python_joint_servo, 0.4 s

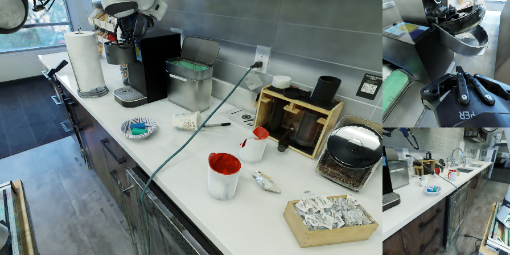R joints -1 28 30 -79 49 153 5, 780 382 403, 50 76 -41, 5 45 89, 0. Camera 247 -599 512, 53 66 -54, 78 -62 1
arm.servo_j([-0.014, 0.490, 0.531, -1.373, 0.847, 2.677, 0.092])
arm.gripper.move(0.000)

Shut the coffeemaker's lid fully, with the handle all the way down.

arm.servo_j([0.163, 0.723, 0.462, -1.082, 0.746, 2.694, 0.238])
